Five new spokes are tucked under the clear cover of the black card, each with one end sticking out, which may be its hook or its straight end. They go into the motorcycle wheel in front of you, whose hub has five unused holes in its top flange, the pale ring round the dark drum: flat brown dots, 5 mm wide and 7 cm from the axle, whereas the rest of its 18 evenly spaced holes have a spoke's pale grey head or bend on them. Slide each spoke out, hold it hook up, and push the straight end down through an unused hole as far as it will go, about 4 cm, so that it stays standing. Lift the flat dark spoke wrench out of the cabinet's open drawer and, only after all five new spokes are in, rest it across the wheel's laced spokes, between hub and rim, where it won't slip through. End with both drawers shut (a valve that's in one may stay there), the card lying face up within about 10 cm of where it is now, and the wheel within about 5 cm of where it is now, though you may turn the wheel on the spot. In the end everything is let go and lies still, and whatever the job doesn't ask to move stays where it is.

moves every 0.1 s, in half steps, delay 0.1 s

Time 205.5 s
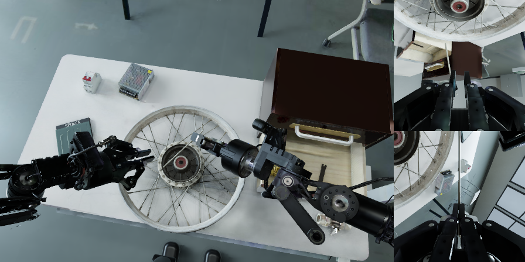C569 R494669313431551552437423493002e590614248 L467668299568561540552497415016e383586255

R473500499512484490499 L435508513496478503500
R471500497514482489499 L426514515497476505500
R481500497509488492499 L451508511498484502500
R480500500507488493499 L451514513498482502500
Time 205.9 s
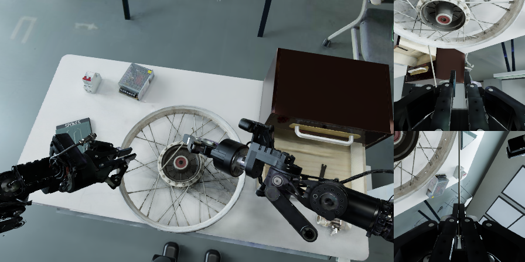C569 R489669312429552548434428480002e586613251 L455671301561564547563497423016e378588247

R476502502510484490499 L442522516497480505500
R470502501514482489499 L430530516495476505500
R480500502509488494499 L451520513496484503500
R480502500509488494499 L453526512496484503500
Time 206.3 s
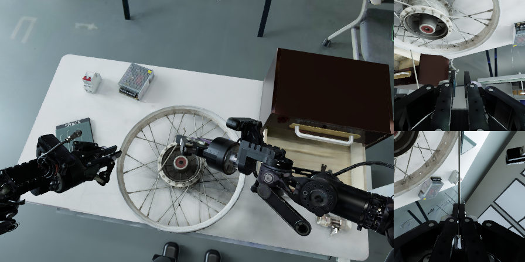C569 R484670312428553544432434468002e582613254 L444675304552567553573497431016e375589243

R478506504513484492499 L444534514497480505500
R472506501512482490499 L433542514495476505500
R480504503509488492499 L457528508494484503500
R478504504509488494499 L457532508495484505500
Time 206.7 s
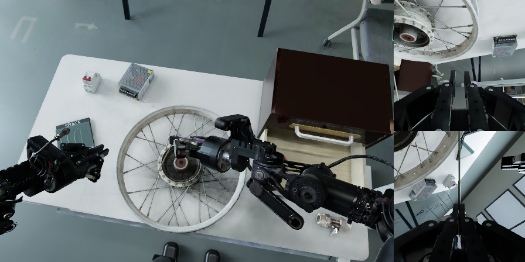C569 R480671312426554541433441456002e579612256 L434681307544569557581497442016e376590244

R479508506513486492499 L448538513495480505500
R474510505515482491499 L439548513493478505500
R480506503509488494499 L459534507496486503500
R479508508509486494499 L461536507494484503500
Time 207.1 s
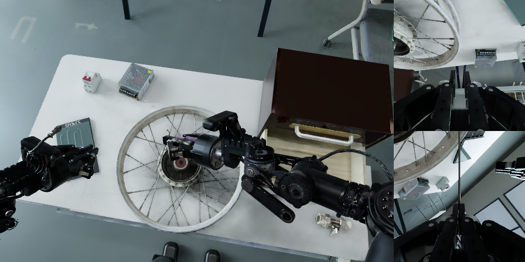C569 R476673312425554537435448445002e574613258 L425688309534572560588498453016e377591249

R475512510515480491499 L451544513492476503500
R475512510515482491499 L453542512493478505500
R473514511517480491499 L457544510493476505500
R471518511519476491499 L453550512492470503500
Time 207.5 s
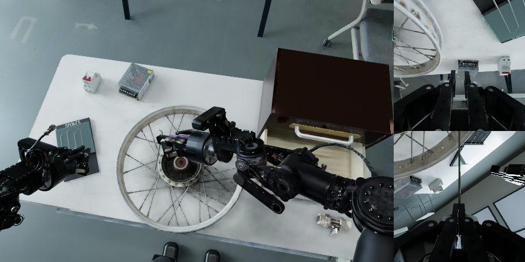C569 R471676314423555532441458431002e568613261 L415696312522576562595498469016e380593255

R479512510513484494499 L468538506492480503500
R481510509515482493499 L470538505492480503500
R482512511521474490499 L463546511492470501500e510530525
R480512514523472490499 L463554509488466502500e513538528
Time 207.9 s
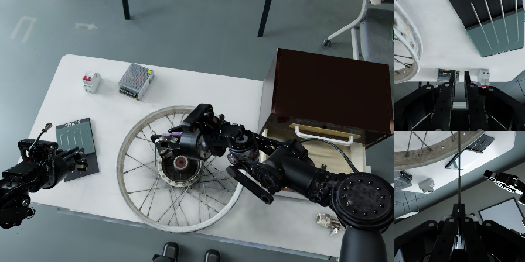C569 R467679315422556526451471418002e562614262 L408705314509579561599498488016e383598261

R482510511523472490499 L467554506488466502500
R489504508515484493499 L485532505494482501500
R491502508513486496499 L490530502494484499500
R493504507517482495499e482512501 L487534504494476499500
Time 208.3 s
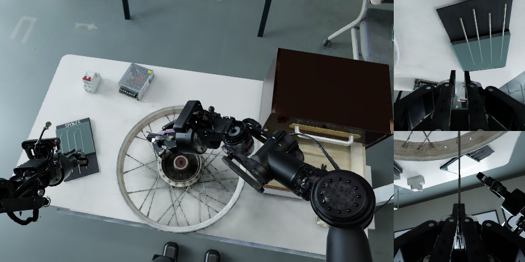C569 R464681316421557521464483408002e556615263 L403713316498583556600498507016e385603265

R493504507515484495499e484514501 L489530504494480501500
R497506505506492499499 L494526501494484499500
R499508506 L496524501494484499500
R501508506 L498520500496486501500
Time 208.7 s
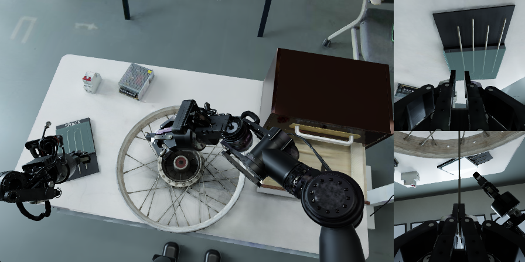C569 R464682317421558519471490405002e553617263 L401719316490585551598498521016e388607268

R501508504 L500518500496488501500
R501506504 L498516500498490498500
R501506504 L498512502498492498500
R501508506 L498506500
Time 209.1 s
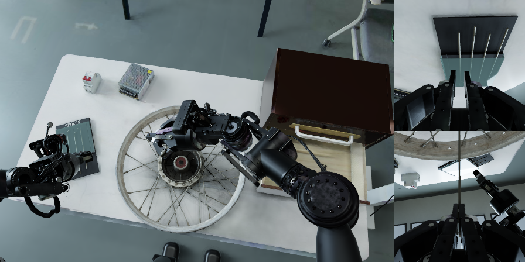C569 R464684317421558519470490405002e552619263 L401722316487586549596499528016e389610270

R503512506
R503508504e502518498
R500504502e506514497
hold
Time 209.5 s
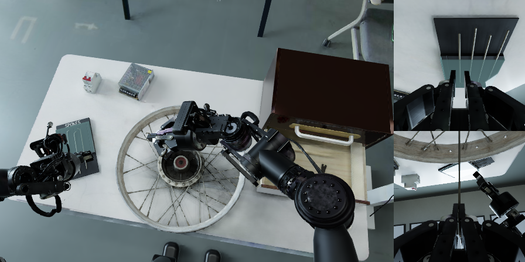C569 R463685317420558518471490405002e552621263 L401722316487587548596499528016e390610270

R503498506
R503498504
R503498504
R503498504
R503498504
R503498504
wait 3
R504502501
R510502500
R508506501
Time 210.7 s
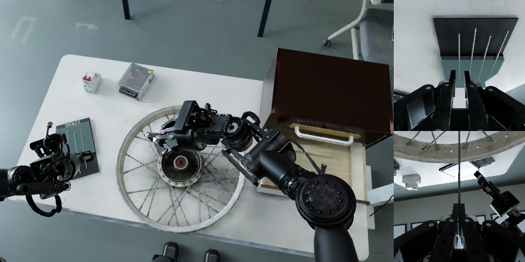C569 R465685318420558519470490405002e552621263 L401722316487587548596499528016e390610270

R504508501
R502510502
R498508498
R498510498
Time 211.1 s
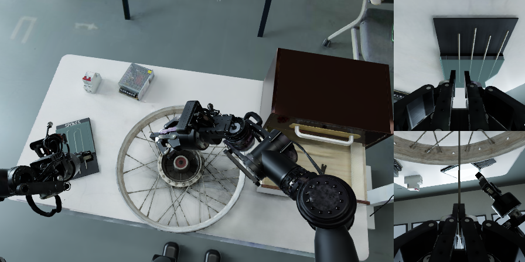C569 R466687319421558519470490405002e553622263 L401722316487587548596499528016e390610270

R498510498
R498510500
R498508500
R496510501
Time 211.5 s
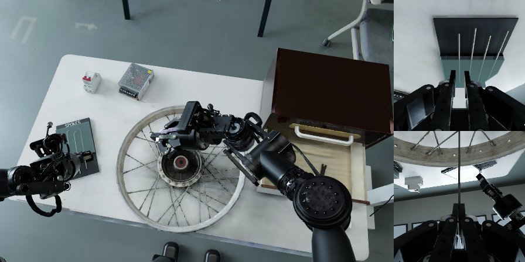C569 R466688319421558519470490405002e552623262 L401722316487587548596499528016e390610270

R496510499
R496510499
R496508499
R497508494500500502499
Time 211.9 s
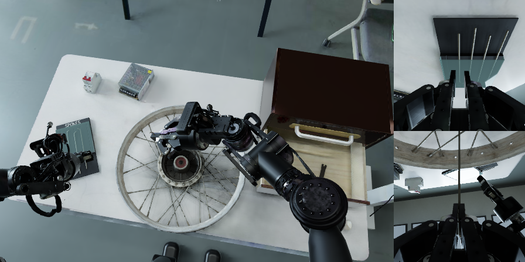C569 R465690320421558520470491405002e551625262 L401722316487587548596499528016e390610270

R500512490503500504499
R500500500500500500499
R500500500500500500499
R498500500
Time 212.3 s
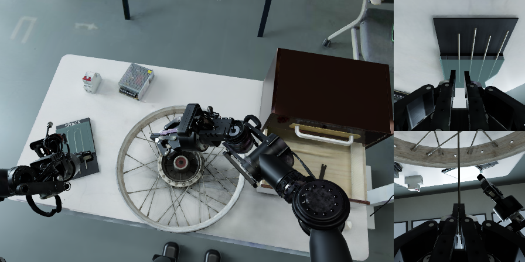C569 R465689320420556520470492405002e552627262 L401722316487587548596499528016e390610270

hold
hold
hold
R500482500
R500464500
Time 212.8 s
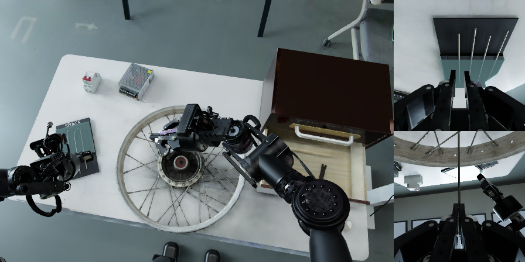C569 R465689319420556520470492405002e553626262 L401722316487587548596499528016e390610270

R499458492498500502499
R499468484
R502490489
R502504502
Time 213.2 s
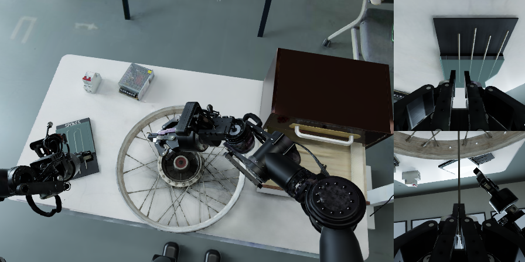C569 R465683317419556520470491405002e556623262 L401722316487587548596499528016e390610270

R503512506
R500512500
R498512498
R498514500
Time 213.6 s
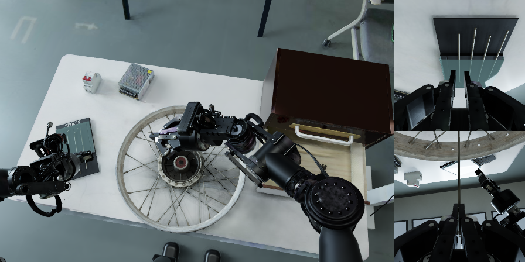C569 R466685318419556520470491405002e555624262 L401722316487587548596499528016e390610270

R498512498
R498506498
R497500496
R497500496
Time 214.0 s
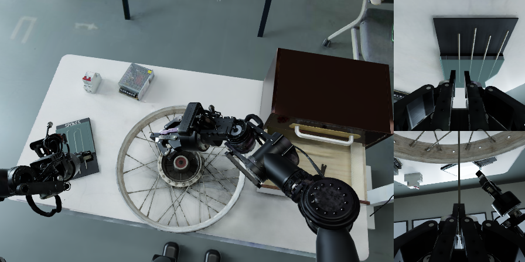C569 R466686319419556520470491405002e555625262 L401722316487587548596499528016e390610270

R497500496
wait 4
R500502500
R500504500
R500504500
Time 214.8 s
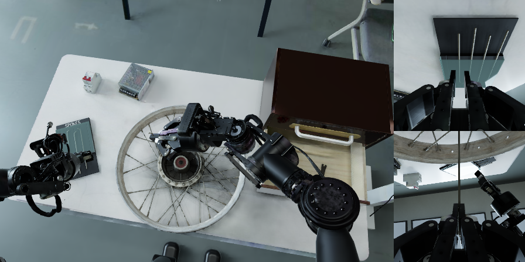C569 R466687318419556520470491405002e555625262 L401722316487587548596499528016e390610270

R498506498
R498508500
R498508500
R498508500
